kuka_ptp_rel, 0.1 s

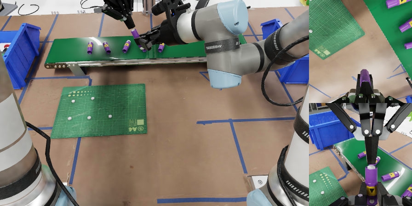R joints 103 -73 130 -200 -54 -25, 494 37 202, 49 71 -50, 82 -57 0, 18. L joints -96 -107 -86 -93 64 -58, 511 63 242, -29 -41 -86, 82 -57 0, 0. Camera -131 18 631, 65 -2 -76, -5 -100 -1

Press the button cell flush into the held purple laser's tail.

R: GRIP(0.0)
L: PTP_REL {A1 -0.08, A2 -0.05, A3 -0.17, A4 0.26, A5 -0.03, A6 -0.08}
